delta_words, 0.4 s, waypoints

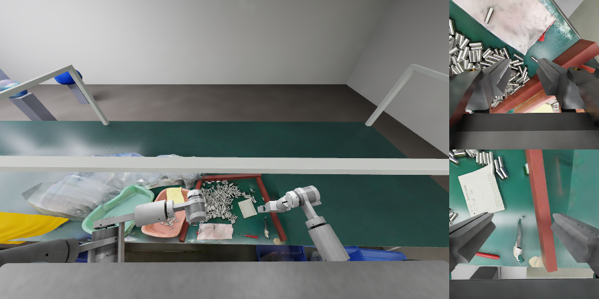R 248 863 381, 0 96 30, 100 0 1, 74. L -152 887 342, -9 99 11, -79 -1 -61, 37. Base. Camera 966, 0 70 72, 100 1 0

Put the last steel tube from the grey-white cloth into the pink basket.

R right 0 L right 88 down 34 near 16 tipnear 7 cw 13 tipright 5 open 2 B500500500
